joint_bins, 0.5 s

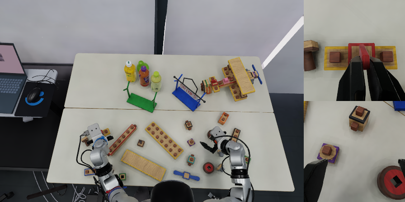R joints -26 -47 2 6 16 36 55, 326 -205 78, 54 53 -65, 70 -71 -1, 81. L joints -36 29 33 -6 -34 86 24, 331 329 82, 60 31 -74, 45 -89 -1, 6. Camera 41 49 1048, 44 2 -90, 2 -100 -2

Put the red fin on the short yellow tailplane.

128 128 128 128 128 128 128 254 138 102 174 97 72 138 218 0
